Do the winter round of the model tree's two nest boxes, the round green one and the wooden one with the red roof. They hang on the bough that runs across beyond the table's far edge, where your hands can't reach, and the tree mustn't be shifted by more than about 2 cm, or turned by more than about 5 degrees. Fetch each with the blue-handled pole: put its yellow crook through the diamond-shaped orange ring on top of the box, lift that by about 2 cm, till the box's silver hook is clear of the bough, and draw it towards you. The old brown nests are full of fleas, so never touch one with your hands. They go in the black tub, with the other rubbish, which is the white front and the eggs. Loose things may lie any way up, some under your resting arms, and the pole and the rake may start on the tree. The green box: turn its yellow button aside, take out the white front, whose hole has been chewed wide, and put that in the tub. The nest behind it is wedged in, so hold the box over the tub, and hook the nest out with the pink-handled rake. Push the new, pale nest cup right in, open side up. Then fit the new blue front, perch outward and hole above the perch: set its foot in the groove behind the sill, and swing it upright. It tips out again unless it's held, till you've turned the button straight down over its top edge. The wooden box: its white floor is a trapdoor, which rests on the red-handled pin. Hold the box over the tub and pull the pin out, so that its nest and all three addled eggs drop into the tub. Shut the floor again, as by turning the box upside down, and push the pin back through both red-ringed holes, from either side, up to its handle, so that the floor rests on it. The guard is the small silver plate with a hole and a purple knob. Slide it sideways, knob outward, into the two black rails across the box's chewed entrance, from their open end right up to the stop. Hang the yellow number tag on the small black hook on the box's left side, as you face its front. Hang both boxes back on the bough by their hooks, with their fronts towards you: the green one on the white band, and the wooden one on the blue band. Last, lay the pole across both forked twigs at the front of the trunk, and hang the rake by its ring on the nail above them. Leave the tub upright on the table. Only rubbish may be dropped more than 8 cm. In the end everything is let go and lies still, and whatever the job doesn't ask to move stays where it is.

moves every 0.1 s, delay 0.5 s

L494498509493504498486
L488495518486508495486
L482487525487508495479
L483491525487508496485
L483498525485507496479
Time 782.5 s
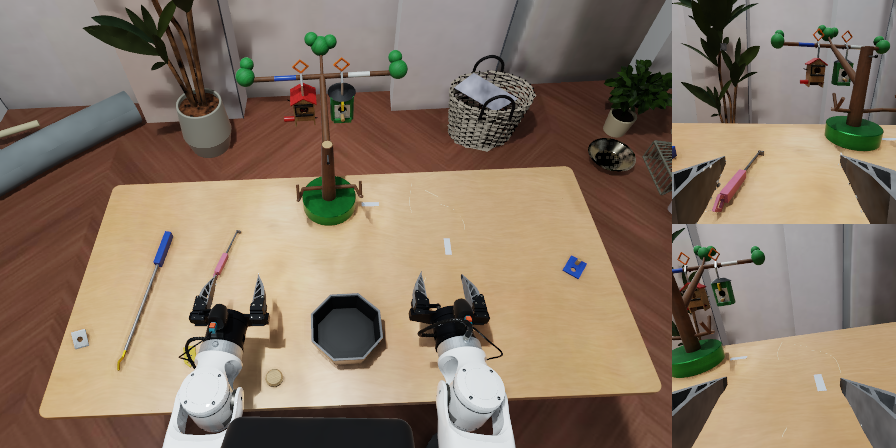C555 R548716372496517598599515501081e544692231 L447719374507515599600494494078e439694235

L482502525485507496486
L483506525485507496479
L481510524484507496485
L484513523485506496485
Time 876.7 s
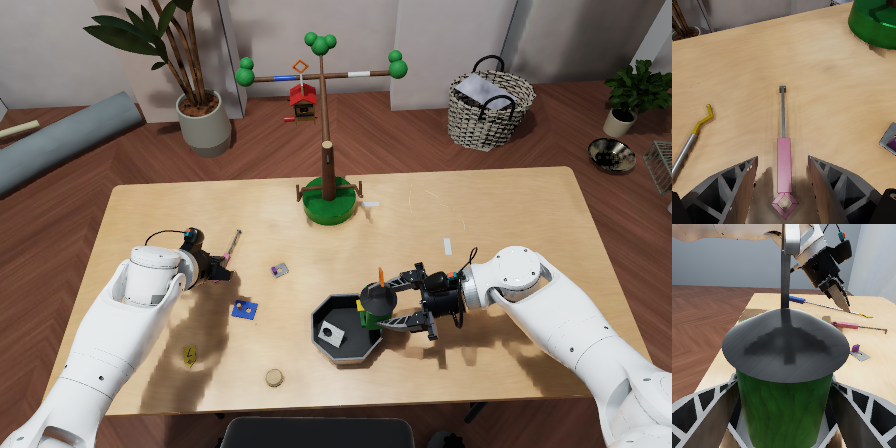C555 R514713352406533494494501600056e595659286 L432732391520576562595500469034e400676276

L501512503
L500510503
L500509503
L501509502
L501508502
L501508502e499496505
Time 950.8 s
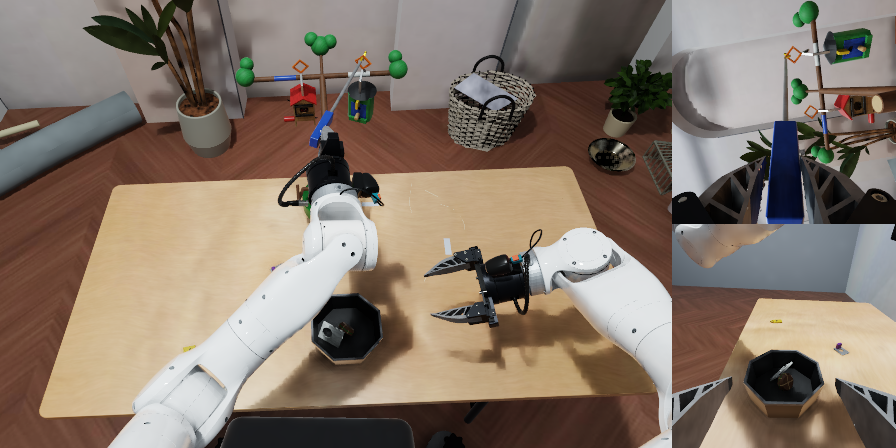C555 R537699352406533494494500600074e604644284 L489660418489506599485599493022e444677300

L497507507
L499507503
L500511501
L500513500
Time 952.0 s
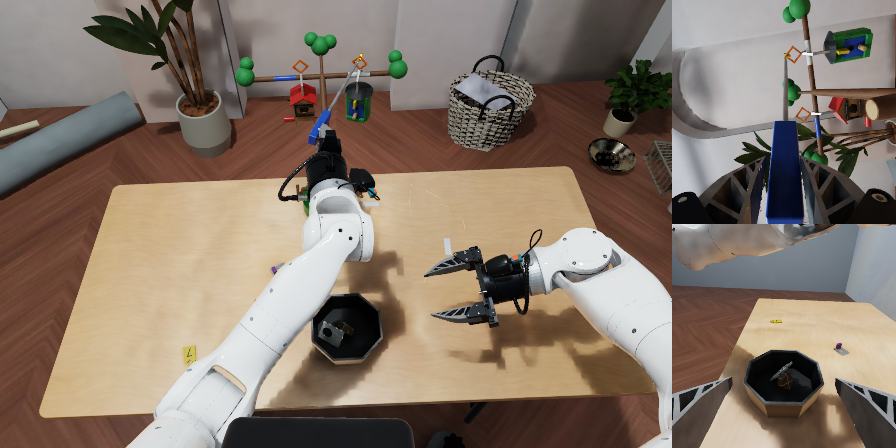C555 R537699352406533494494500600074e604644284 L488666423489505599485599493022e450679298

L499503500
L500503500
L500503500
L500503500
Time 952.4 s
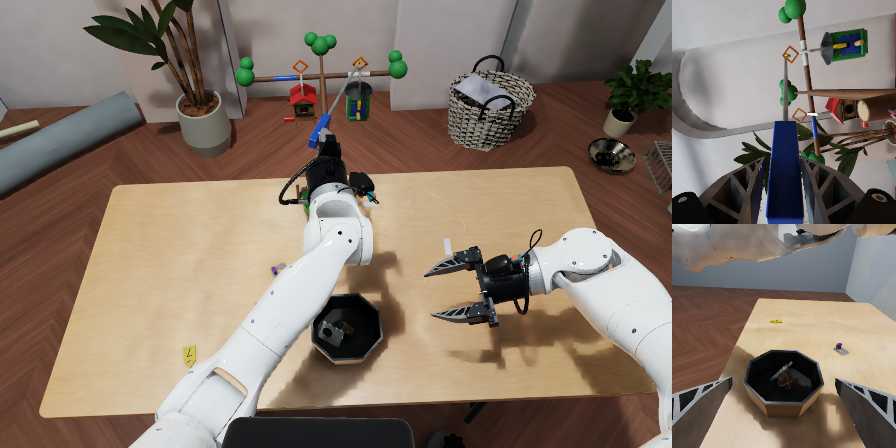C555 R537699352406533494494500600074e604644284 L488668423489505599485599493022e450680297

L500502500
hold
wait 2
R508503501501507502500 L499504497
R516506502501514503500 L498506494
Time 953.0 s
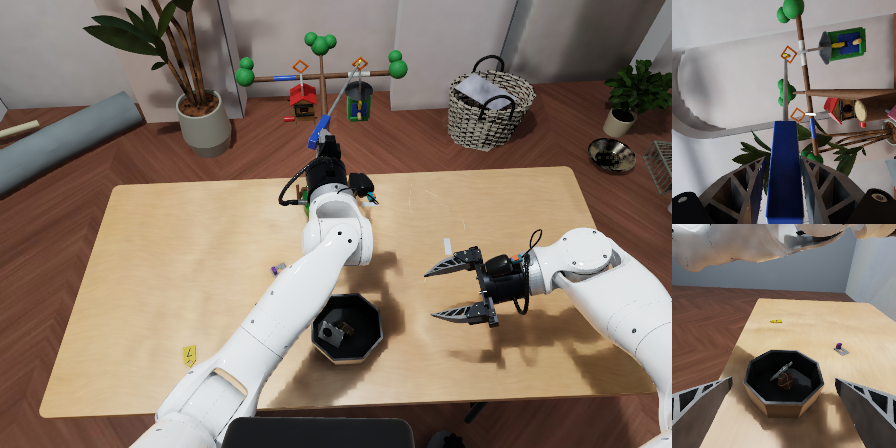C555 R537699352406533494494500600074e605643283 L488668423489505599485599493022e450680297

R521511498499516503500 L497504492
R519510498500515504500 L497500492
R519510498500515504506 L497498492
R519510499499515504506 L496498492
R519511498499515504500 L492498484e495511485
R519511498500515504500 L489498476e491514479
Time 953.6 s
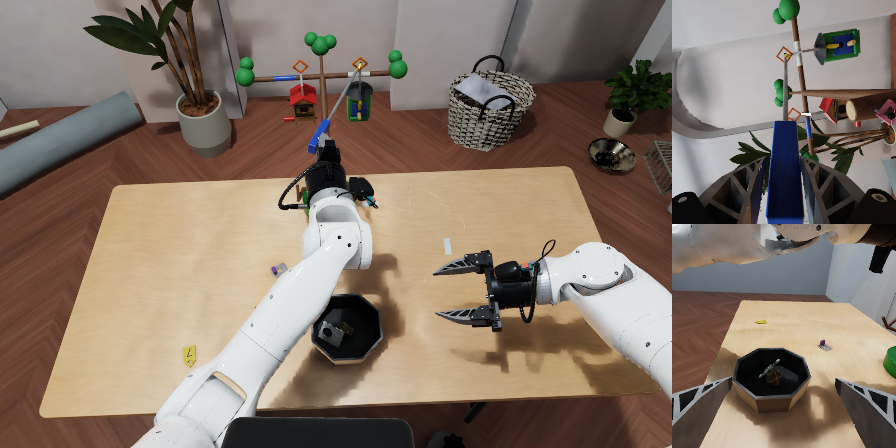C555 R542701354405530510510498599074e607643278 L487670422489506599485599492022e449681296

R511508496499509502500 L481504482501498497490
R502505496 L476507492503496496490
R499501499 L472511496503495495490
L471512497503495495490
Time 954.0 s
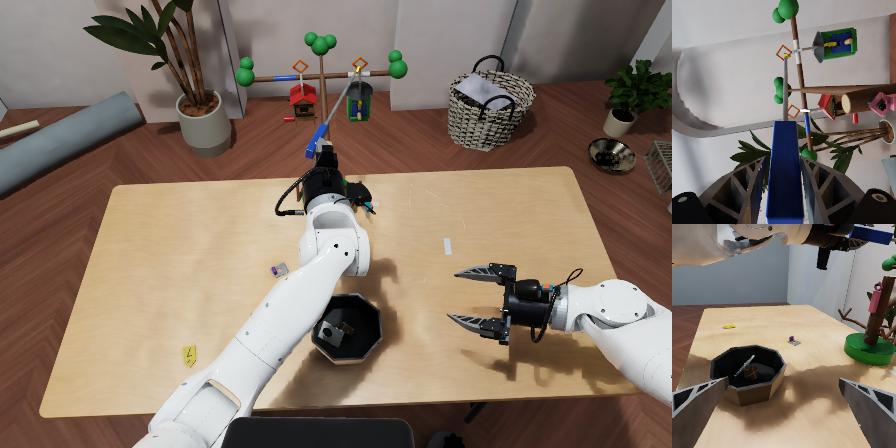C555 R550704355408523533533498594079e611641270 L486669417489505599484599493022e447683292

L472511497502495496490
L476510497502496497490e504507487
L481507498502497497490e507506487
L489506498501498498490
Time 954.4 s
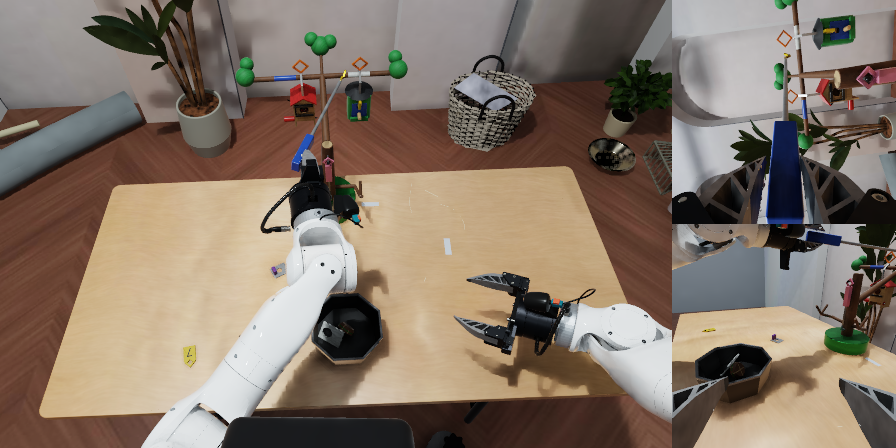C555 R553705354411522540540499591079e612640267 L476672412484503599492600496022e444688285

L491503499501498499490
L491504499501498498490
L491504499
L492504499
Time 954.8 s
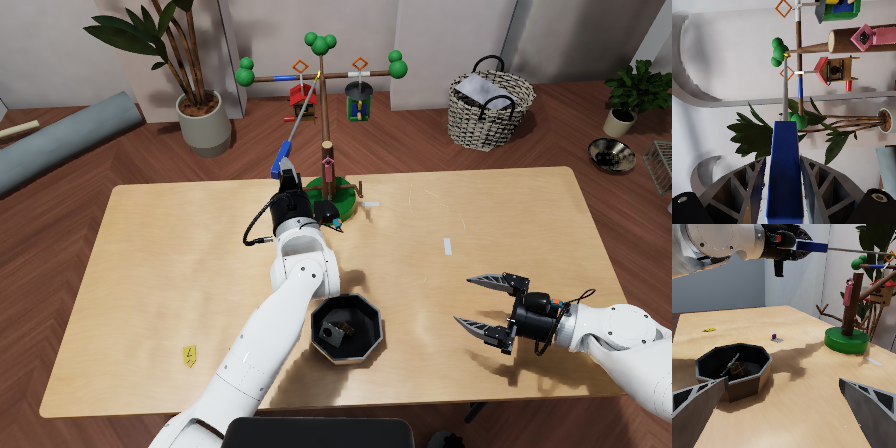C555 R553706354411522540541500591079e612640267 L468676411479501598496600498022e444690281

L492502499501499499490e505502494
L491502499e507502494
L493503499501498498490
L494501499
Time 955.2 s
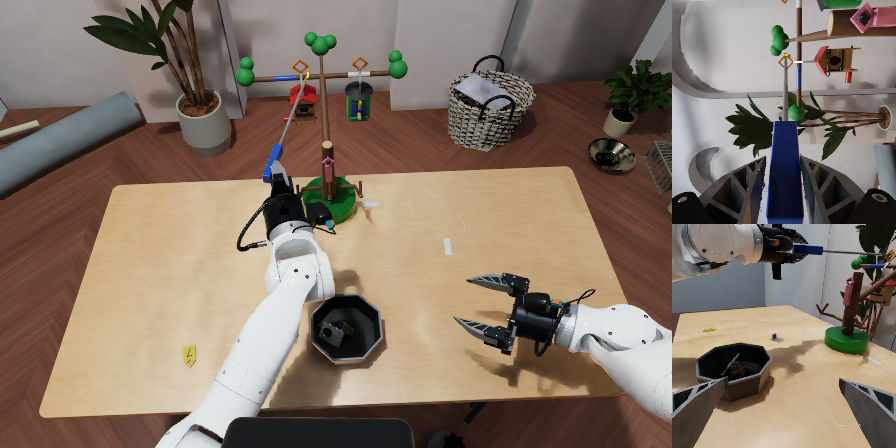C555 R553706354411522540540500591079e612640267 L465678411477501597499600499022e445691279

L498501500
hold
hold
hold
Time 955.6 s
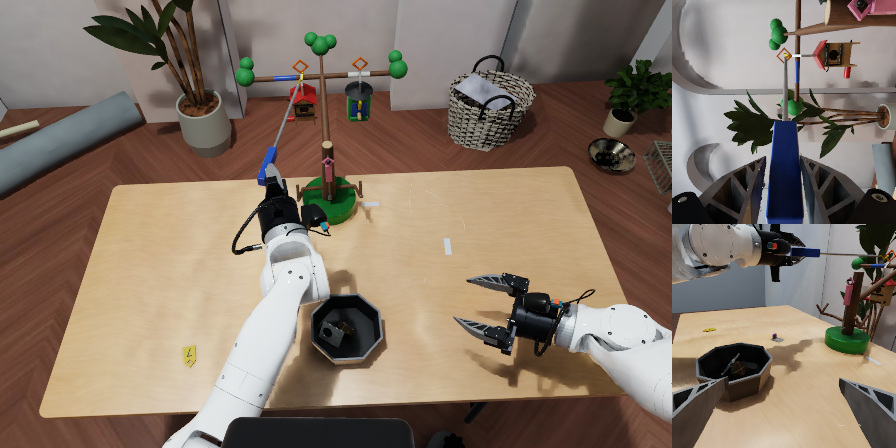C555 R553706354411522540540500591079e612640267 L462678411476500597500600500022e446691278

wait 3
L501499503
L501499506
L502498508
L502498507
L502498507
L501498507
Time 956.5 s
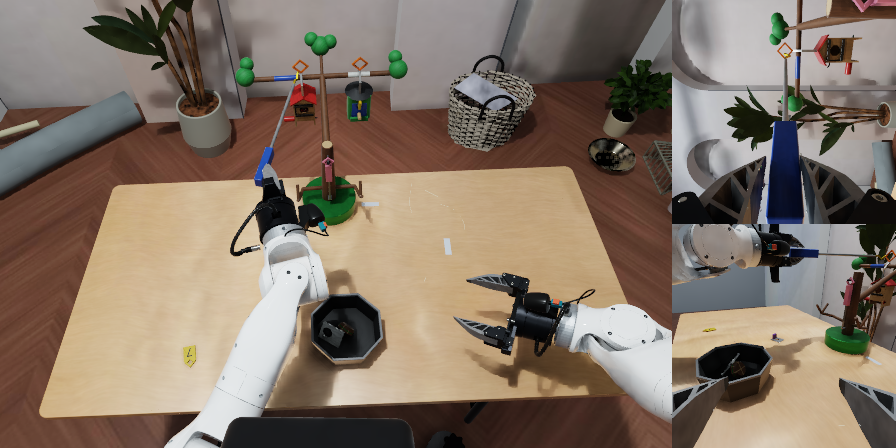C555 R553706354411522540540500591079e612640267 L461679411475500597501600500022e447691278

L500498505
L501498505
L501498507
L502497508
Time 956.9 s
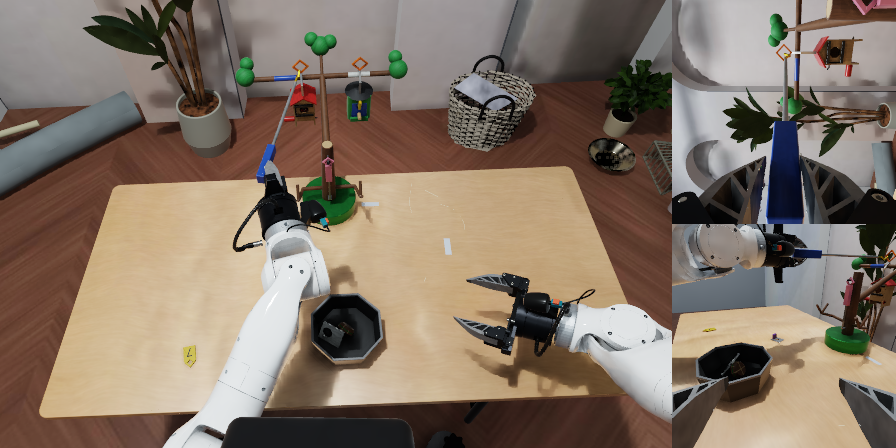C555 R553706354411522540540500591079e612640267 L462679414475500597501600500022e448690280

L501496508
L501495507
L501495507
L501493505
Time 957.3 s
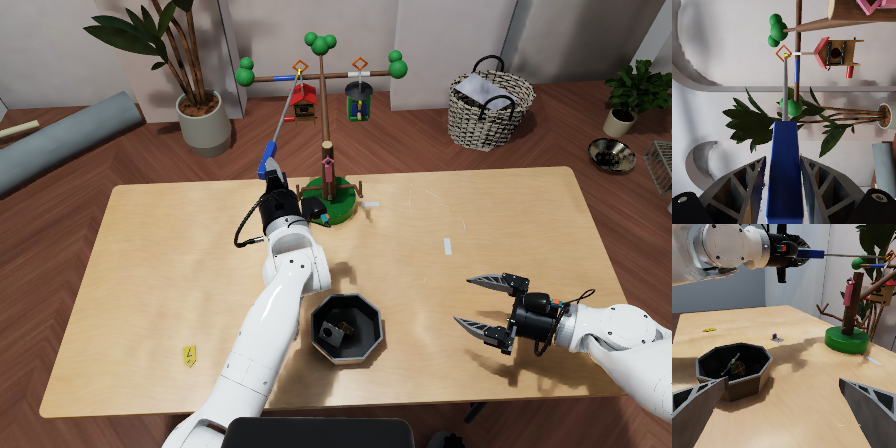C555 R553706354411522540540500591079e612640267 L462679416475500597501600500022e449690282

L501491502
L500490500
L500490500
L500490500
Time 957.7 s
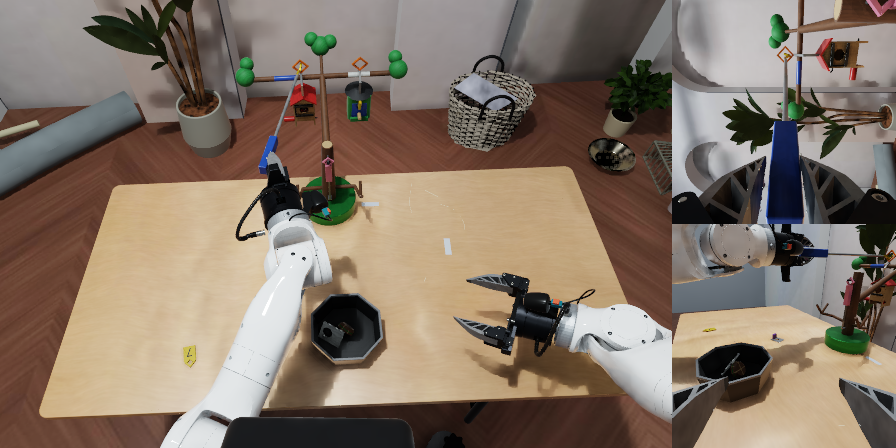C555 R553706354411522540540500591079e612640267 L463678419475500597501600500022e450688284

L499490500
L499489500
L499490500
L499489500
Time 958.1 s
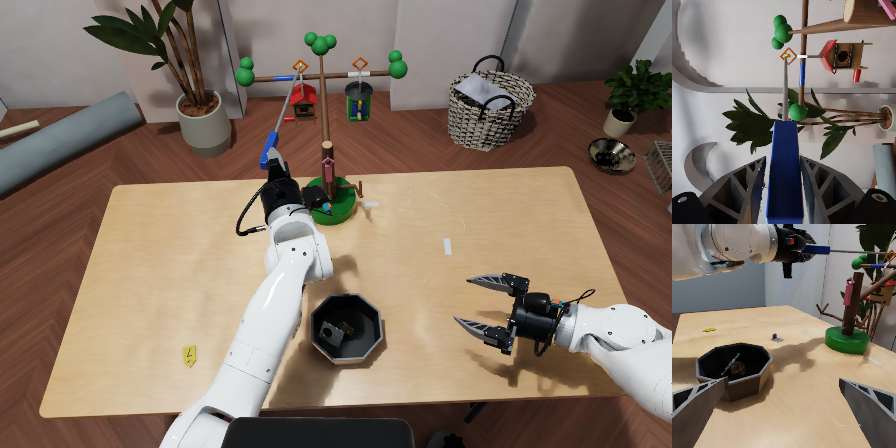C555 R553706354411522540540500591079e612640267 L463675419475500597501600500022e450688285

L499488500
L499487500e503499501
L499488500e503500500
L500493497
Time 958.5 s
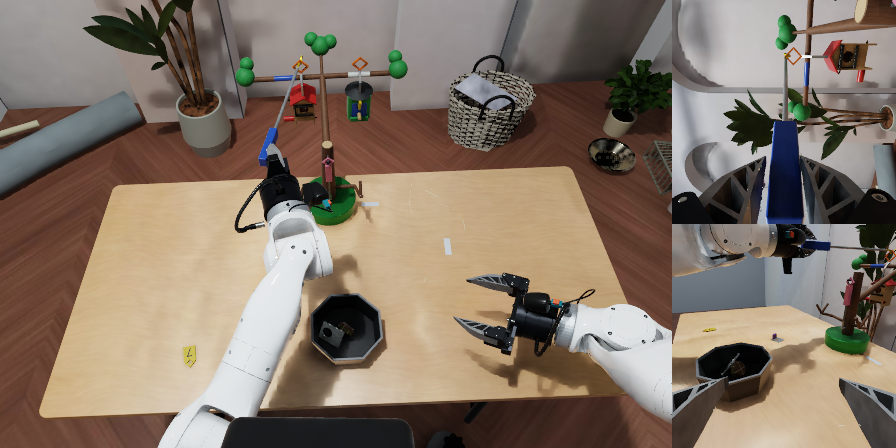C555 R553706354411522540540500591079e612640267 L463673419475501597501600499022e450688286

L501496494
L501498492
L501498493
L500498494
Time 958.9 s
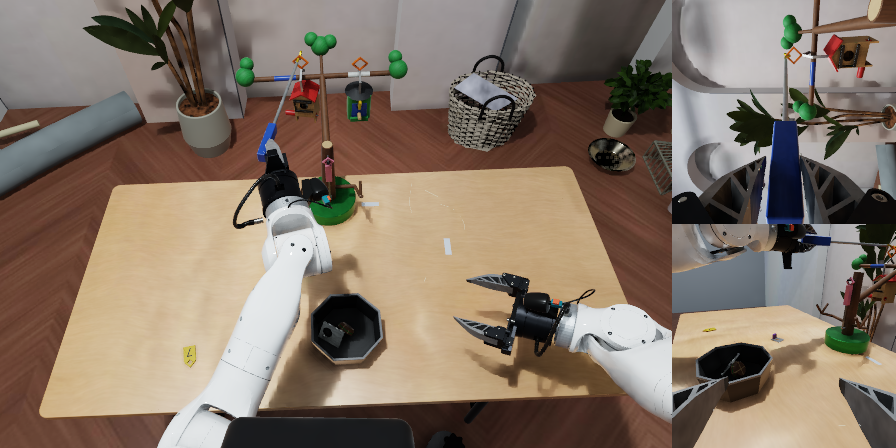C555 R553706354411522540540500591079e612640267 L463669419475500597501600500022e450688286

L499498493
L499498492
L500498493
L500498494
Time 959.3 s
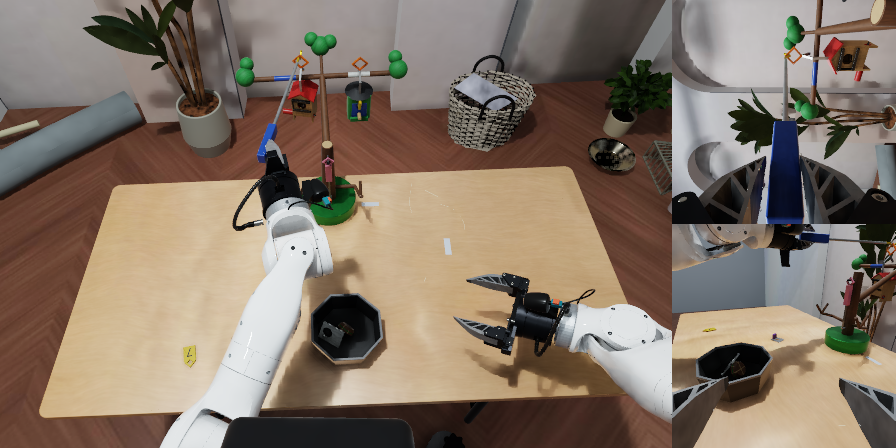C555 R553706354411522540540500591079e612640267 L463669416475500597501600500022e450688284

L500498493
L500498492
L500498493
L500498494
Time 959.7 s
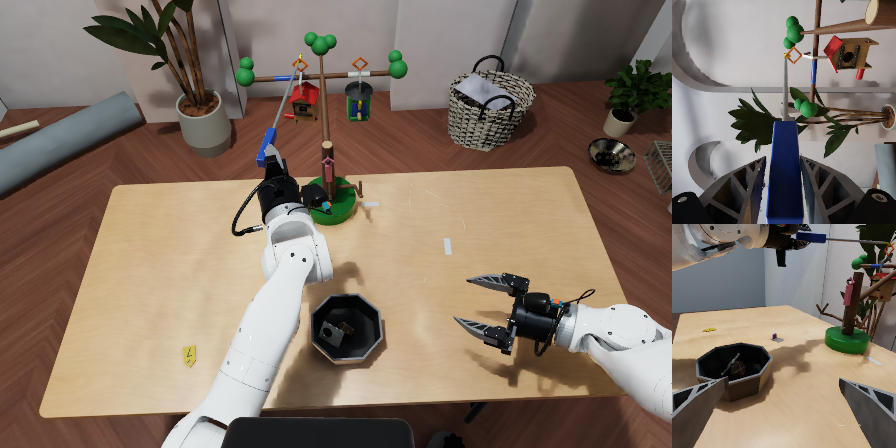C555 R553706354411522540540500591079e612640267 L463669414475500597501600500022e449690282

L500498493
L500498492
L500498493e504503493
L500498496e504502495
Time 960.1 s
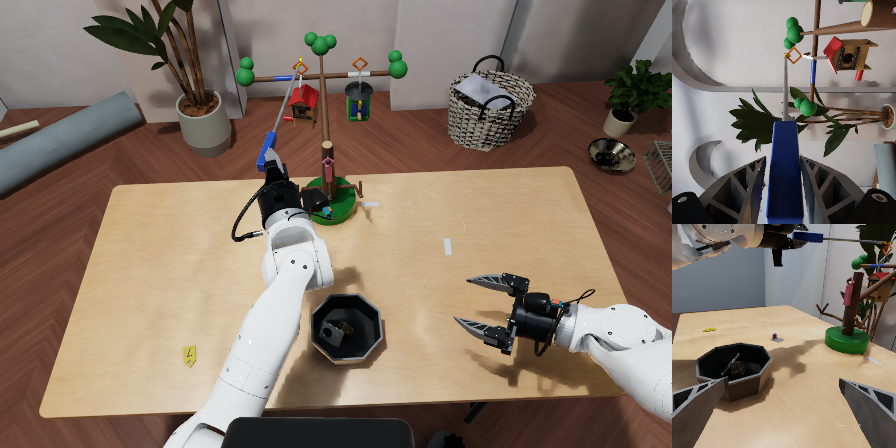C555 R553706354411522540540500591079e612640267 L464669411475500597501600500022e449690280

hold
L499498500
L499497500
L500498500
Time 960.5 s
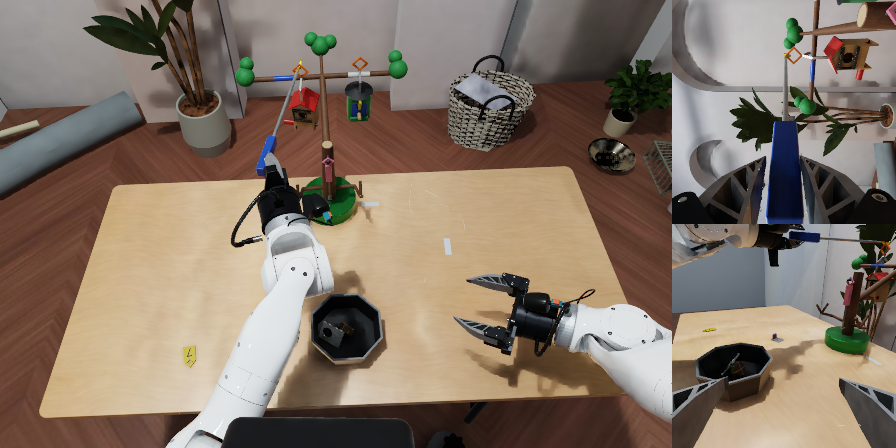C555 R553706354411522540540500591079e612640267 L464669408475500597501600500022e448691278

L500498500
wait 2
L491502498503503500490
L482505497505505499490
L471510492504506500490
L470506489503508500490
L465505487503508501490
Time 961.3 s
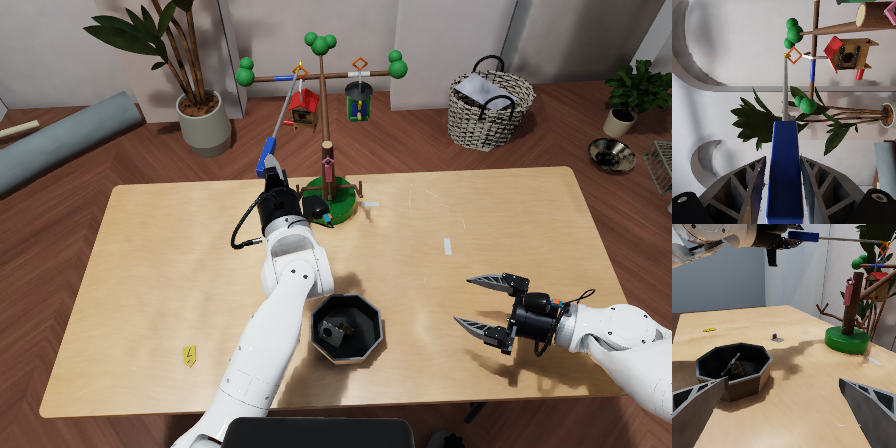C555 R553706354411522540540500591079e612640267 L464668408476499597501600502022e447692275

L464504487504509501490
L464507487504509500490
L464504486502509501490
L464502486501509501490
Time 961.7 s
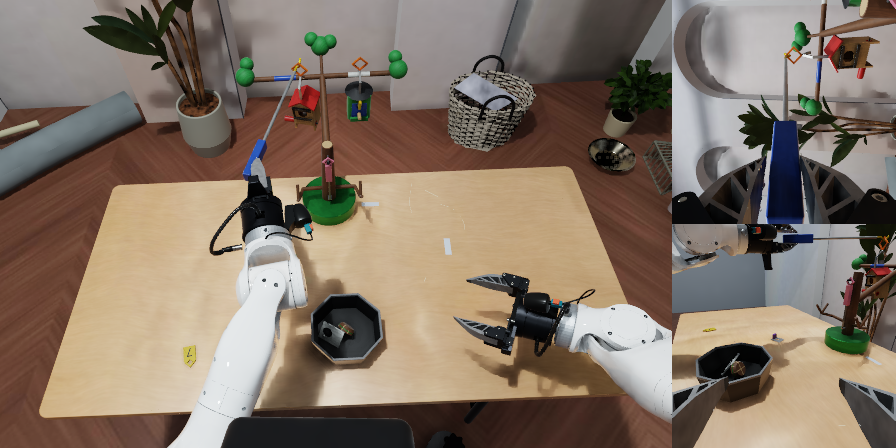C555 R553706354411522540540500591079e612640267 L454670405488493599503600508022e438694269

L463498486502509501490
L474500490501506501490
L474500490500506501490
L472499487500510501490
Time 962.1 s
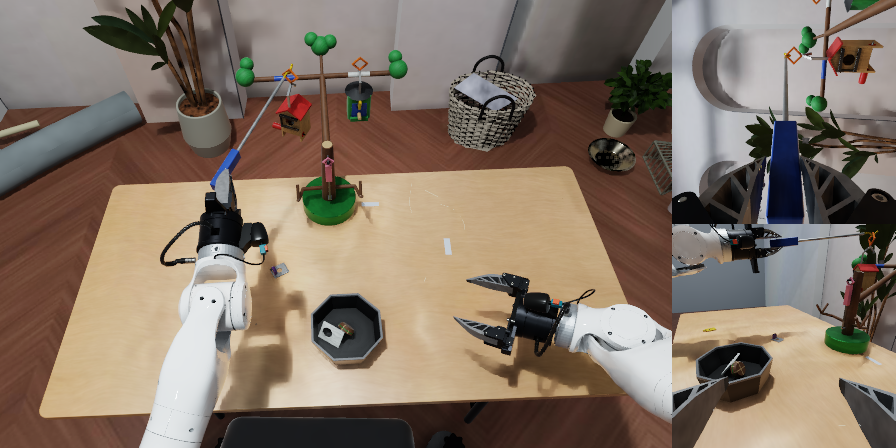C555 R553706354411522540540500591079e612640267 L440671400503488599504599512022e425693260

L463498486501510502490
L465500485501512502490
L465500484500514502490
L474501489499509501490
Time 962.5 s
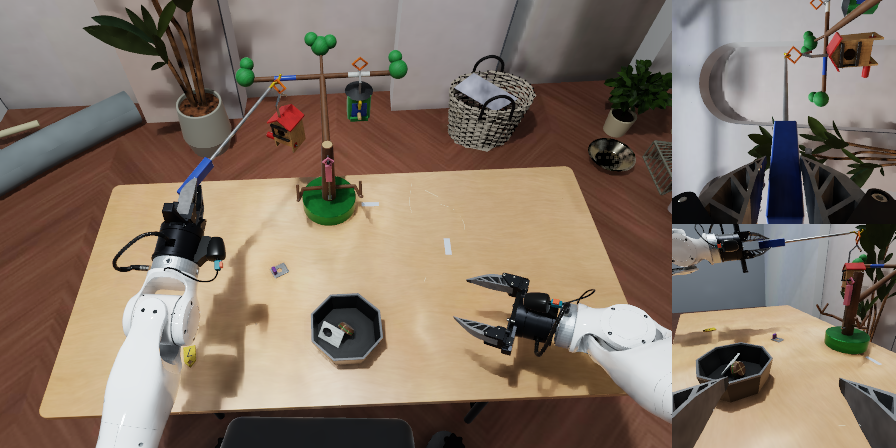C555 R553706354411522540540500591079e612640267 L431671397514486598505599513022e415690255

L477501489500510501490
L479500485501515501490
L478501485501514502490
L487502485501515501490
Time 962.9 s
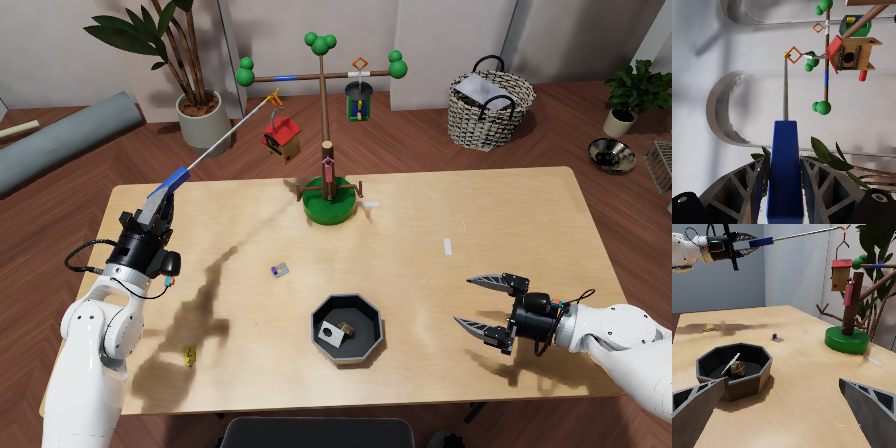C555 R553706354411522540540500591079e612640267 L417669390534485593505599514022e403684251

L496502485501514501490e479478505
L500503485501512501490e479477503
L509507481500512501490
L512508479500510501490
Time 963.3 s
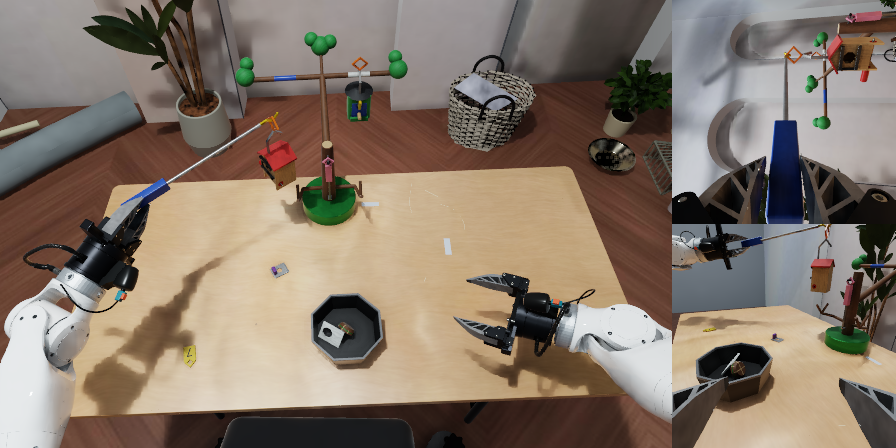C555 R553706354411522540540500591079e612640267 L411669384554484583507599515022e394676252

L516505477501509501490e489486492
L519505476501508500490e487482490
L523508475500508501490
L524509474500508501490
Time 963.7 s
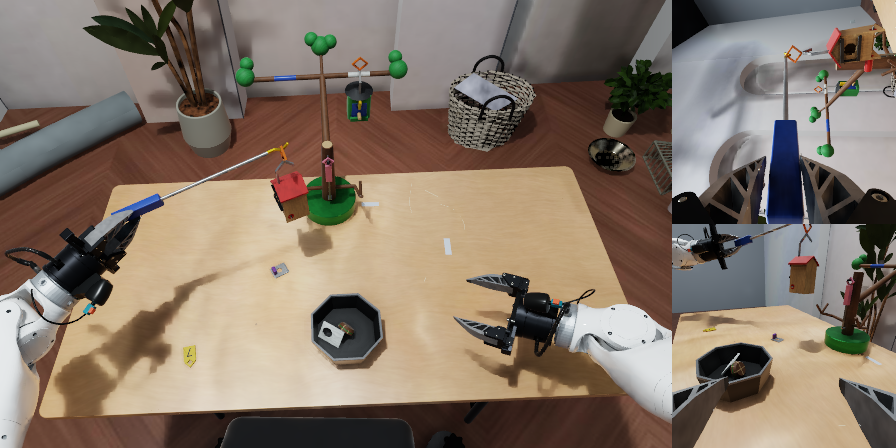C555 R553706354411522540540500591079e612640267 L413670376568483571509598515022e387669252

L524505474502508500490e491485490
L524504474502507500490e488481492
L527509475500509501490
L527507476500509500490
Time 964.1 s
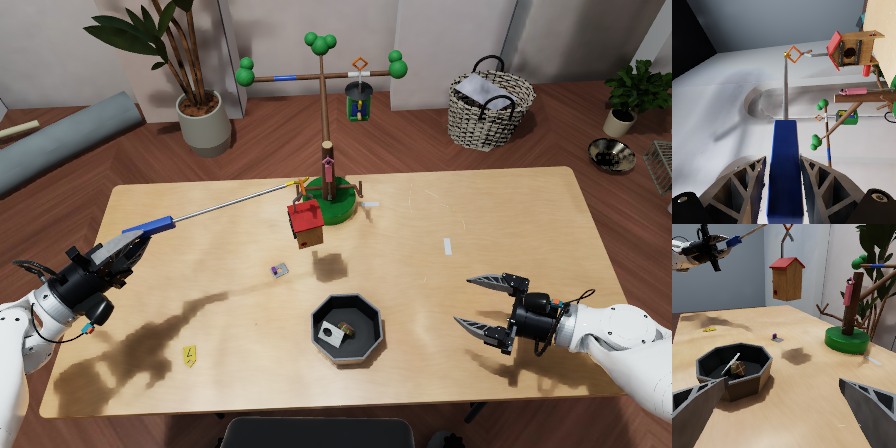C555 R553706354411522540540500591079e612640267 L420672368576482563509598516022e384665250

L526505480501509500490e493488504
L526505481502510499490e491486510
R489502492501495503500 L522506485501509500490
R478503485502490506500 L516503490500507500490
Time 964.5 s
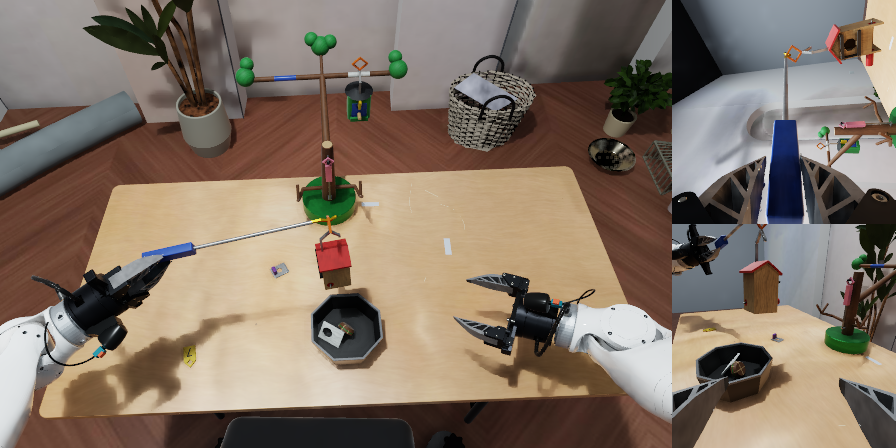C555 R553706354411522540540500591079e612640267 L432674356584481552511598518022e381660247

R474505483501489507500 L513501493500506500490e496493510
R475506483501490507500 L512501495501505500490e496492512
R477505484501491506500 L507501498500503500490
R481505486500492505500
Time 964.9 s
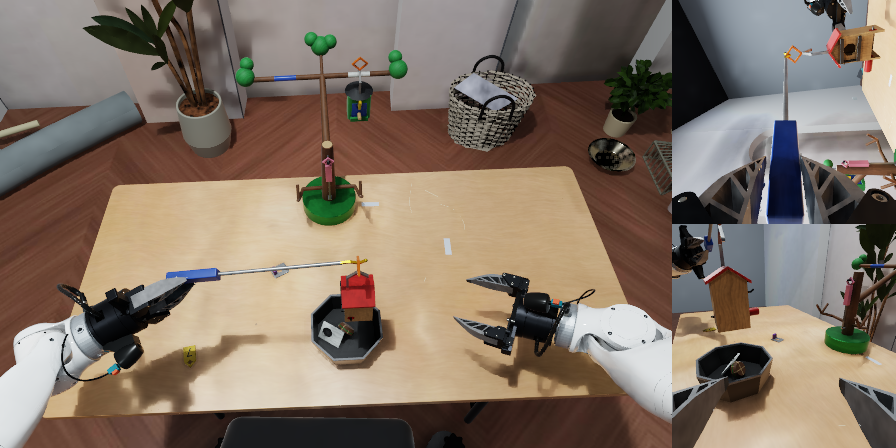C555 R551706352409520537538499593079e611642268 L440676349589480541513597519022e380658248

R485504489500494504500
R492503494500497502500 Le495489506
R494502495500497502500 Le494487507
R493502495501497503500
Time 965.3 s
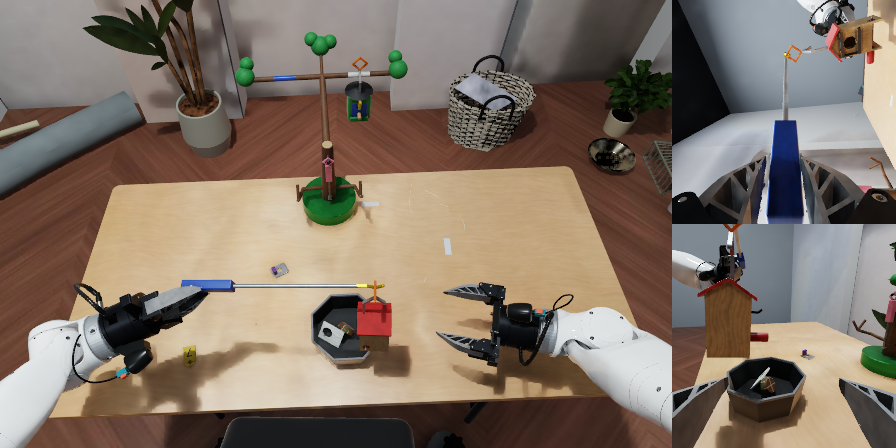C555 R540707346403510523523500597079e609647271 L445676346592480534515597519022e379656251

R492502495501497502500
R493502495500497502500
R494501495500497502500e496509499
R494501496e497509498 Le496490506
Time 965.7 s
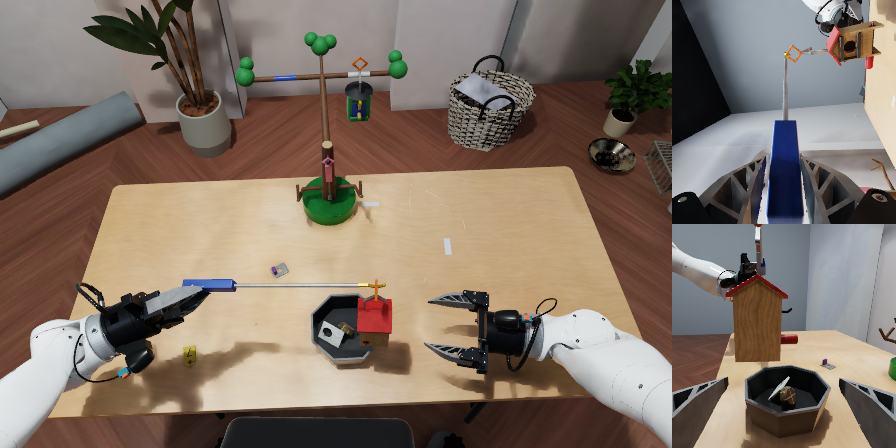C555 R536708343401506516516500599079e606650274 L445676346592480534515597518022e378654252

R495501497501498502500 Le496490506
R495500497
R498500500
hold
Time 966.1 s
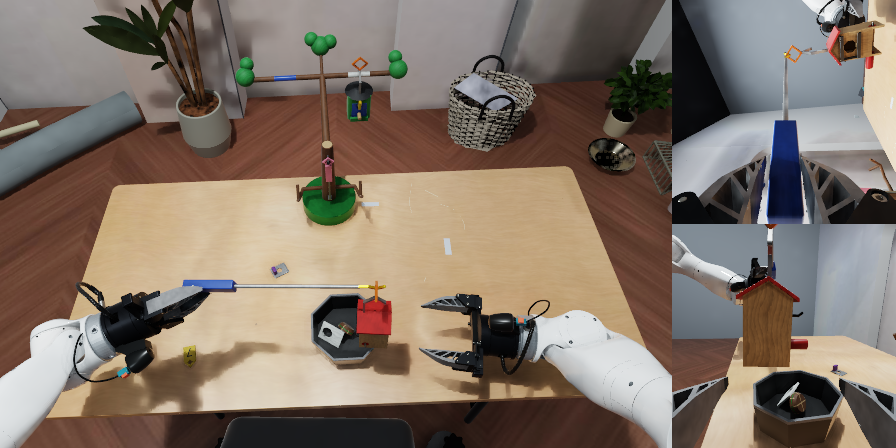C555 R533709340401503511511500599079e605653275 L445676346591479535515597518022e377653253

hold
hold
hold
hold
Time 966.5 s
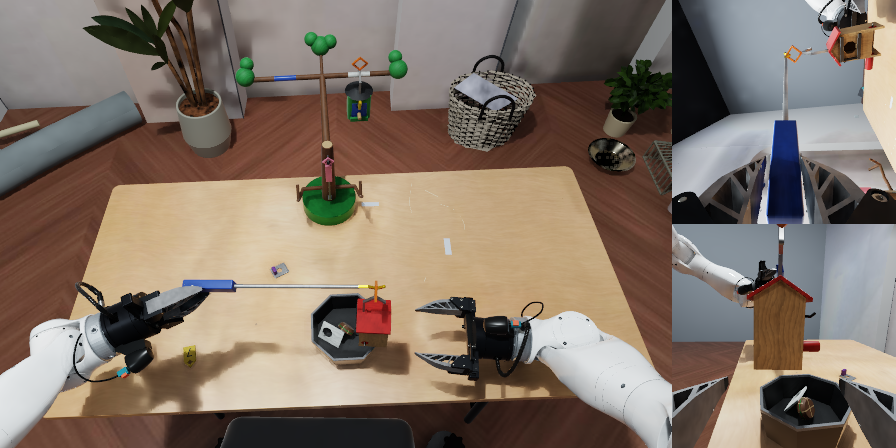C555 R531709339400501509509500600079e604654275 L445676346592480535515597518022e377651254

hold
R492499500
R485498501500500499500
R481497499
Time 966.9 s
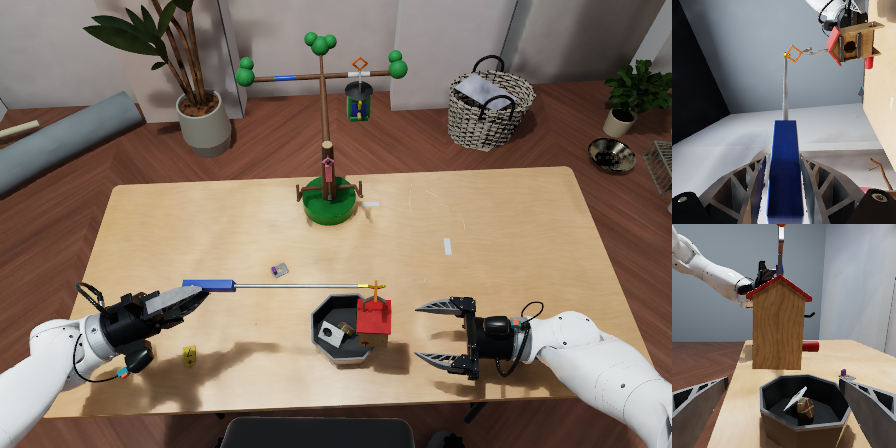C555 R531709339400501509509499600079e604654275 L445676346592480535515597518022e377651254

R481496500
R479498499499499500500
R478498499
R481499499
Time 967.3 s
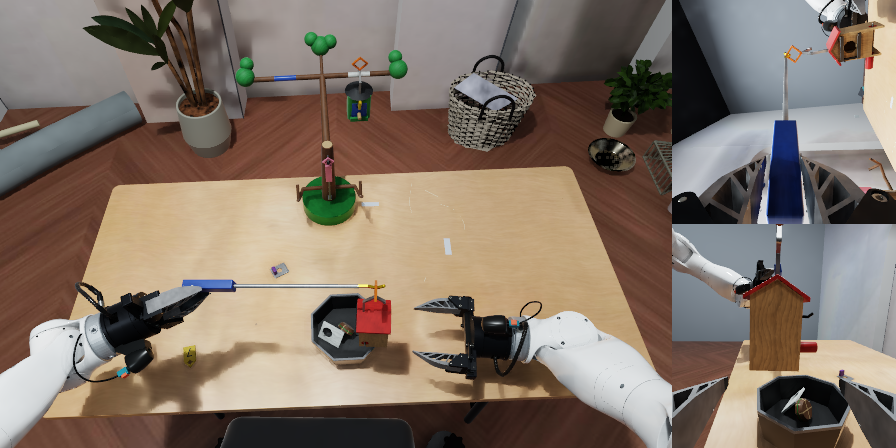C555 R528708340401502510510499600079e604654275 L445676346592480535515597518022e377651254

R489499499
R491500499500499499495
R490500500500499499495
R489499500
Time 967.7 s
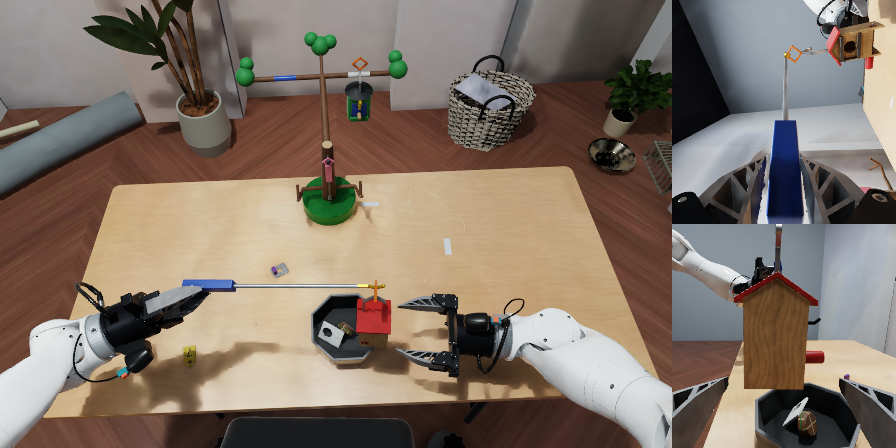C555 R521708341400502510510500600079e603655276 L445676346592480535515597518022e377651254

R491500499
R492500499e498505499
R491500499e497506499
R491499500
